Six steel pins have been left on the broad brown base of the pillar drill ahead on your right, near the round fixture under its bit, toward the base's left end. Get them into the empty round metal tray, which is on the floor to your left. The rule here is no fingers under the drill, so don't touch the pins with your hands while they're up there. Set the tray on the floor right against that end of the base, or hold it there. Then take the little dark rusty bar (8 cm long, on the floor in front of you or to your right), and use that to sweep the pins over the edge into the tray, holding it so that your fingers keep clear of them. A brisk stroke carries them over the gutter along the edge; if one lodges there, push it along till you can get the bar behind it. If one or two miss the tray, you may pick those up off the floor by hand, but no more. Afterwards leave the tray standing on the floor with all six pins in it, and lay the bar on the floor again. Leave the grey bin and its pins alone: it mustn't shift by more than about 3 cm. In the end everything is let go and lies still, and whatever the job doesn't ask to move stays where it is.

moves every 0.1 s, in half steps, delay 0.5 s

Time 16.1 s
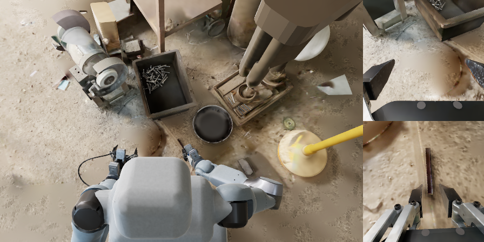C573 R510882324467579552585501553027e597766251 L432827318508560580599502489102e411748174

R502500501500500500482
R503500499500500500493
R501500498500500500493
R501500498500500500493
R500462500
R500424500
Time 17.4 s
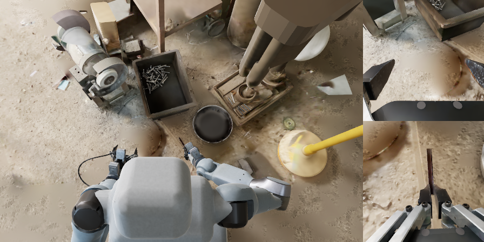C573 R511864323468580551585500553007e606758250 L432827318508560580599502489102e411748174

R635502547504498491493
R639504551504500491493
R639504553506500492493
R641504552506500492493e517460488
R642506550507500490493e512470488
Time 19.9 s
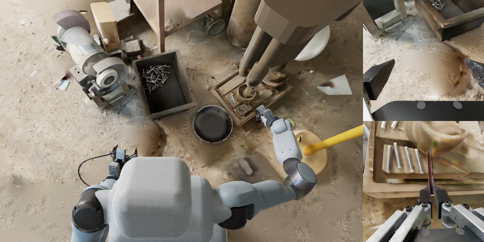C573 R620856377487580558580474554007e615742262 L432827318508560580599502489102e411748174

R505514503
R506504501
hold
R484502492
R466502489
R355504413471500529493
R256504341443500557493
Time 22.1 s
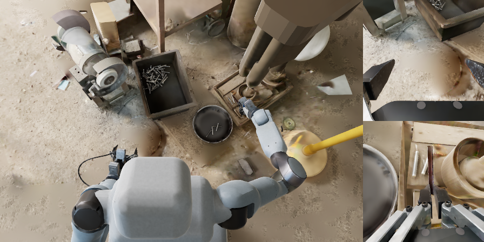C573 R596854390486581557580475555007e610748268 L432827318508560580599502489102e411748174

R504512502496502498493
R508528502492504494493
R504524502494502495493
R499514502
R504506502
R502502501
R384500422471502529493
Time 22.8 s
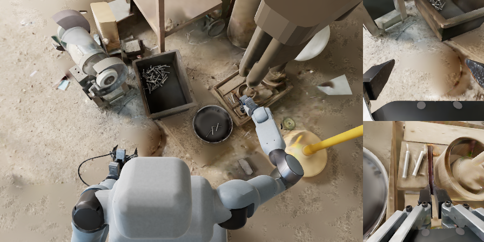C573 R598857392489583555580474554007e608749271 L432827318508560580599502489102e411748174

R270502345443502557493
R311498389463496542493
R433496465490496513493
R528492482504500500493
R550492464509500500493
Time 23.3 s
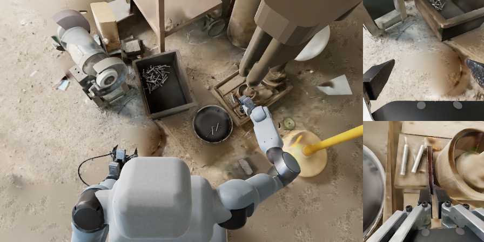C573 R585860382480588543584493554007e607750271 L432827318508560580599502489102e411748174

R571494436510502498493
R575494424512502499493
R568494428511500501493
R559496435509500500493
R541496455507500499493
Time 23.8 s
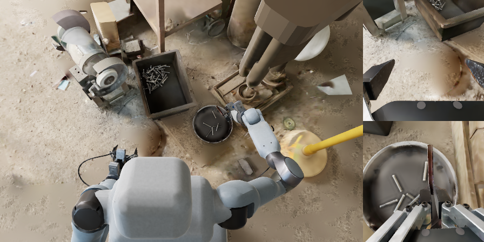C573 R573859370469588536582506556007e611748264 L432827318508560580599502489102e411748174

R528498467
R511498485
R504498495
hold
hold
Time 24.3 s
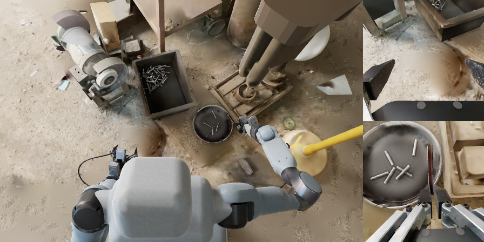C573 R589857354470584544583500556007e619739251 L432827318508560580599502489102e411748174

R517512477
R535528452
R556550427
R561560416
R552572425
R541576440
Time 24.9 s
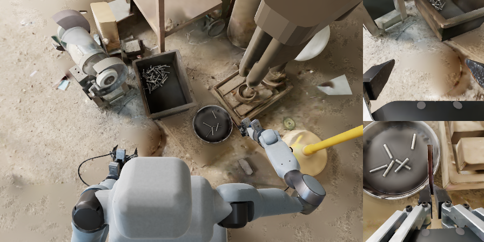C573 R590857352469583545583500556007e621737248 L432827318508560580599502489102e411748174

R518572466
R512566479
R507546494
R507532499
R504514502
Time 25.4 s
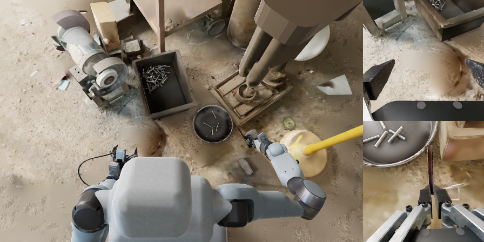C573 R602871337469583546583500556007e620739245 L432827318508560580599502489102e411748174

R500506500
hold
hold
hold
hold
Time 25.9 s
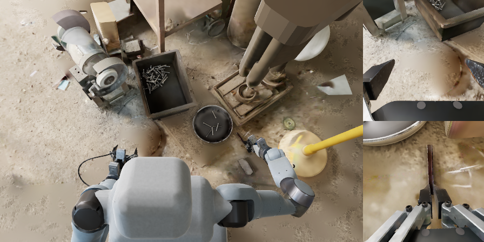C573 R604881335470584545583500556007e615746246 L432827318508560580599502489102e411748174

R498500499498500499523
R498500499498500499523
R500500500500500500520
R504500502500500500506
hold
hold
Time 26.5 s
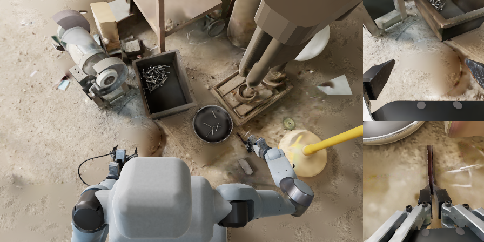C573 R603882334470584544583501556016e615747246 L432827318508560580599502489102e411748174

hold
hold
R500470496
R503438495
R509406495
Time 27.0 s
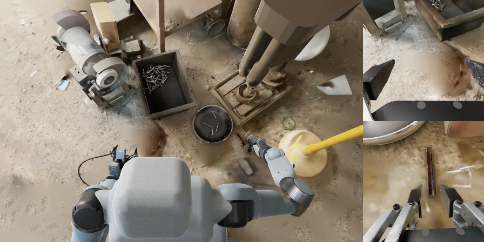C573 R603881334469584544583501556029e617742245 L432827318508560580599502489102e411748174

R503394495
R497408492
R494428493
R494464495
R498486499
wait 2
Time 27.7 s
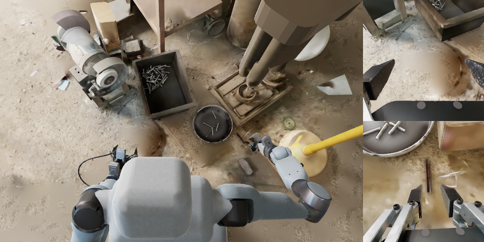C573 R605860333470584544583501556029e624730242 L432827318508560580599502489102e411748174

R504498502
R504498502
hold
hold
hold
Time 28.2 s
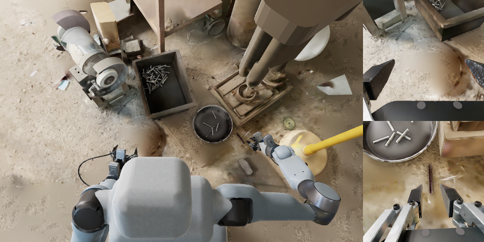C573 R604857332469584544583501556029e626724241 L432827318508560580599502489102e411748174

hold
hold
hold
hold
hold
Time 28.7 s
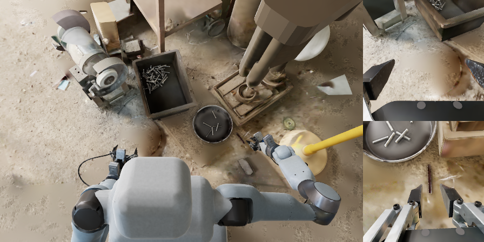C573 R605857333469584544583501556029e626723241 L432827318508560580599502489102e411748174

hold
hold
hold
hold
hold
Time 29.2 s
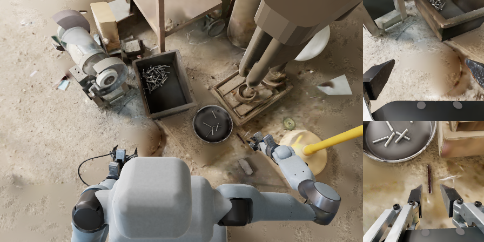C573 R605857333469584544583501556029e626723241 L432827318508560580599502489102e411748174

done
